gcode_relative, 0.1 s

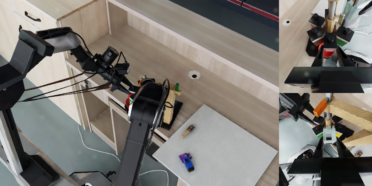R 432 -89 180, 51 63 -58, 76 -65 -4, 34. L 460 26 137, 30 -76 -57, -93 -38 2, 34. Camera -151 -547 1073, 50 43 -75, 65 -76 0

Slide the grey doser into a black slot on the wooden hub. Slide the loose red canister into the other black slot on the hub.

T1 G91 G1 X0.0 Y0.0 Z0.0 A0.0 B0.0 C0.0 S0.0
T2 G91 G1 X0.4 Y-0.1 Z0.4 A0.0 B0.0 C0.0 S0.0
